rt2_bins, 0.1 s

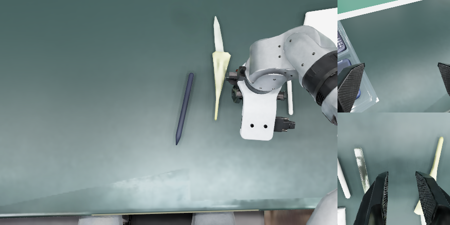R 266 -163 41, -11 -2 -99, 7 100 -3, 29. L 164 280 180, 75 -30 -59, -36 -93 2, 82. Camera 150 -5 707, 14 -3 -99, -1 -100 3

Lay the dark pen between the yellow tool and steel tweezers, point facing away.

0 125 136 128 129 131 125 164 128 128 128 128 128 128 0
